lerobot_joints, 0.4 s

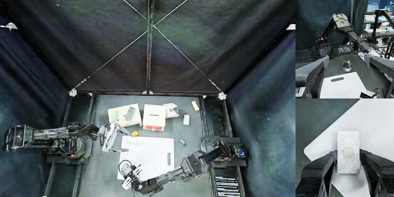R joints 24 46 -23 -44 60 90, -125 113 20, 46 45 -77, 71 -71 1, 35. L joints 15 -31 51 55 -39 -53, -15 88 324, -28 -96 5, -96 29 6, 61. Camera -168 8 1128, 45 -1 -89, 2 -100 2
{"right_j1.pos": 23.8, "right_j2.pos": 46.0, "right_j3.pos": -23.0, "right_j4.pos": -44.3, "right_j5.pos": 59.5, "right_j6.pos": 90.3, "right_grip.pos": 58, "left_j1.pos": 14.9, "left_j2.pos": -30.7, "left_j3.pos": 51.4, "left_j4.pos": 55.3, "left_j5.pos": -39.2, "left_j6.pos": -52.8, "left_grip.pos": 100}

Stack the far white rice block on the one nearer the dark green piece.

{"right_j1.pos": 22.6, "right_j2.pos": 32.6, "right_j3.pos": -14.0, "right_j4.pos": -42.8, "right_j5.pos": 57.1, "right_j6.pos": 81.7, "right_grip.pos": 39, "left_j1.pos": 14.9, "left_j2.pos": -30.7, "left_j3.pos": 51.4, "left_j4.pos": 55.3, "left_j5.pos": -39.2, "left_j6.pos": -52.8, "left_grip.pos": 100}
